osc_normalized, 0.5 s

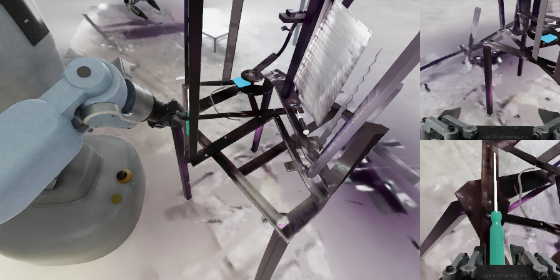R 415 -58 601, 41 52 -75, 87 3 50, 34. L 301 455 722, 77 -29 -57, -36 -93 -2, 104. Camera 461 -521 1026, 5 67 -74, 100 -7 0

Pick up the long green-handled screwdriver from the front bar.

[0.035, -0.016, -0.058, -0.010, -0.009, 0.016, 0.37, 0.000, 0.000, 0.000, 0.000, 0.000, 0.000, -1.00]
